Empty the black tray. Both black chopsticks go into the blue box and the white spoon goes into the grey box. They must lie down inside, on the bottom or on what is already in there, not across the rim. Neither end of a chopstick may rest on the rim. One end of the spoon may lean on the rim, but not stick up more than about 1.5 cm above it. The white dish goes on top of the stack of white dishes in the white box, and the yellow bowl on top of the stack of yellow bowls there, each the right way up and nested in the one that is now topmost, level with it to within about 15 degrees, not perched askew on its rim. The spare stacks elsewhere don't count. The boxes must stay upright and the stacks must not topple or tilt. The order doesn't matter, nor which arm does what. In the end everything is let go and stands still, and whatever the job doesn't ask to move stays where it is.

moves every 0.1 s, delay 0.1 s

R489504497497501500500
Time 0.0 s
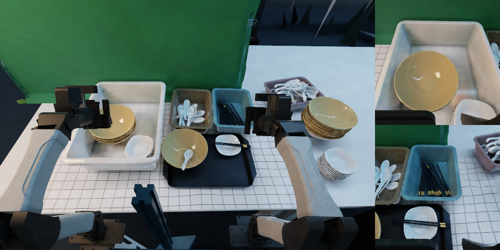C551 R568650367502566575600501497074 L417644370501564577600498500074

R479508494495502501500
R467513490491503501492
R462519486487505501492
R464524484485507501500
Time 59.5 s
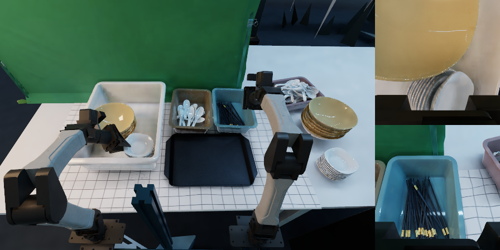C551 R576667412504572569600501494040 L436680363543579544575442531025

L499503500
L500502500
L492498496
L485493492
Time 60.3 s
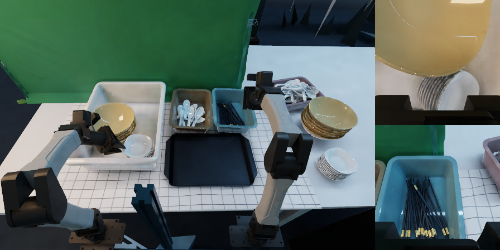C551 R576667412504572569600501494040 L429676360540580544575443535024

L483449468501505500500
L488459468499505499500
L496476473498505498500
L501486478497504498500
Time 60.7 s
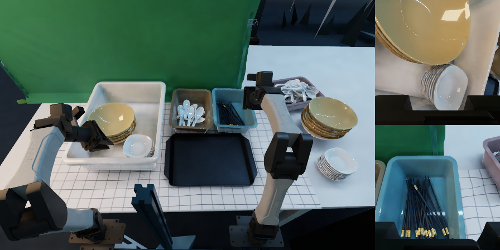C551 R576667412504572569600501494040 L423663355540580545575443533024

L503490484499504499500
L502489490501503499500
L502489493502502499500
L501488495502502499500
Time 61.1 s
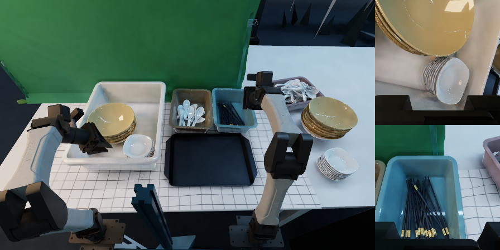C551 R576667412504572569600501494040 L423663352542581542575444533024

L501489496
L500492498
L500497498
hold
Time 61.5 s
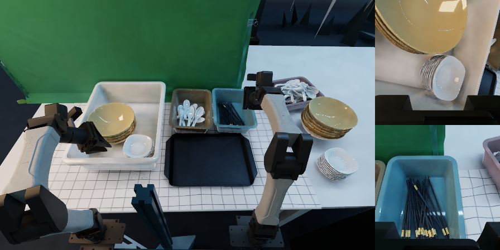C551 R576667412504572569600501494040 L424660351543579543576442531024

hold
hold
hold
hold
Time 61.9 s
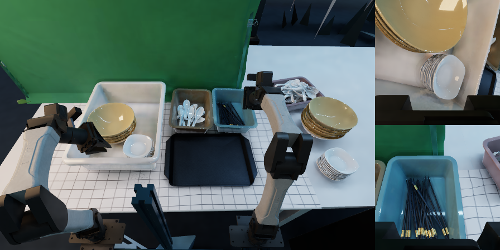C551 R576667412504572569600501494040 L423660350543580543576442531024

hold
hold
hold
hold
